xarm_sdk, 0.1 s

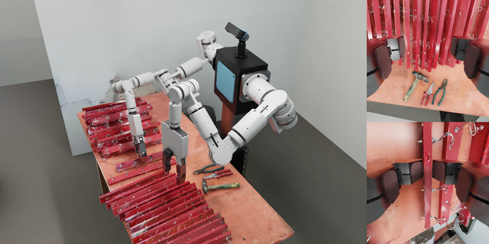R 593 15 20, -2 49 -87, -5 87 49, 18. L 512 351 174, 4 3 -100, 26 -97 -2, 102. Camera 871 1474 1298, -28 -78 -56, -94 34 0
right.set_servo_cartesian([593.1, 15.3, 20.2, 150.8, 0.4, -177.1])
right.set_gripper_position(154)
left.set_servo_cartesian([512.1, 350.8, 173.9, -178.8, -2.9, 15.1])
left.set_gripper_position(846)

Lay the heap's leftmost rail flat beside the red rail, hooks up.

right.set_servo_cartesian([612.9, 17.4, 20.1, 150.8, 2.4, -178.4])
right.set_gripper_position(151)
left.set_servo_cartesian([511.0, 348.8, 173.2, -178.6, -3.0, 15.0])
left.set_gripper_position(843)
